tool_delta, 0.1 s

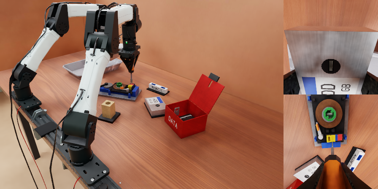R -51 367 898, 2 100 7, 35 -7 93, 24. L -199 397 1173, 7 99 8, -61 10 -78, 74. Camera 521, 0 50 87, 100 0 0

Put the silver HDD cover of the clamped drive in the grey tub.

R507495509503500498476 L462486508502496506459
